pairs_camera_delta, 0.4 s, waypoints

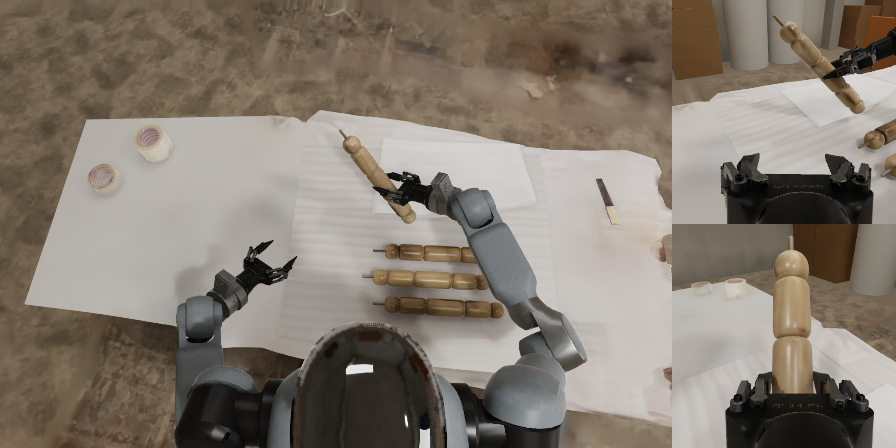R 126 -121 1265, -70 -29 65, 60 -74 31, 49. L -140 68 1190, 55 -50 67, 81 51 -28, 81. Camera 1277, -6 -40 -91

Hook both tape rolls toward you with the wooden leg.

R: position x=-50 y=-10 z=-7 rotation rx=-5.1 ry=-11.1 rz=+26.6 grip=-43 | L: position x=+68 y=-22 z=+21 rotation rx=+2.5 ry=+2.2 rz=+1.9 grip=-7
